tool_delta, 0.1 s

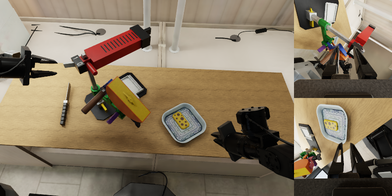R 226 616 232, -27 84 47, 43 55 -72, 13. L -294 469 405, 72 56 42, 28 -78 57, 29. Camera 774, 0 85 53, 100 0 0

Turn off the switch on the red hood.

R500502502500500500501 L499514494498497494501
